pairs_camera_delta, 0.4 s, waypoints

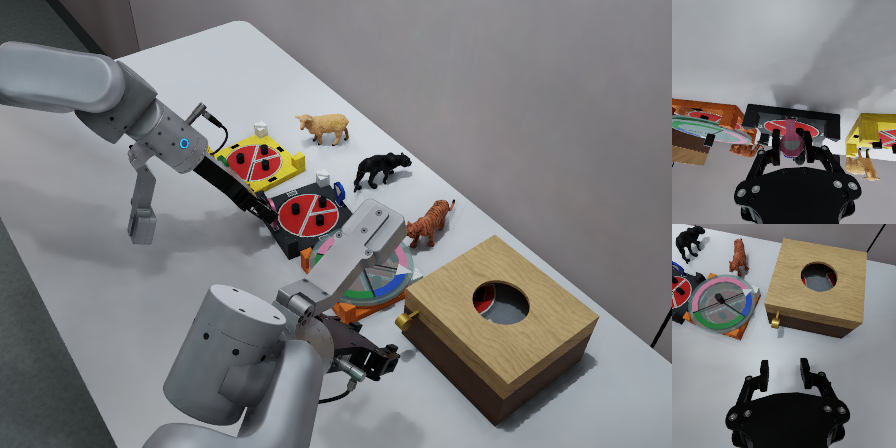R 33 122 706, 44 11 89, 79 43 -44, 38. L -104 -22 972, 59 48 64, -45 -46 76, 27. Camera 717, 0 -71 -70

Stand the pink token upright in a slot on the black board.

R: position x=+0 y=+0 z=+0 rotation rx=+0.0 ry=+0.1 rz=+0.0 grip=+1 | L: position x=+0 y=+6 z=+4 rotation rx=-0.1 ry=-0.1 rz=+0.2 grip=-27
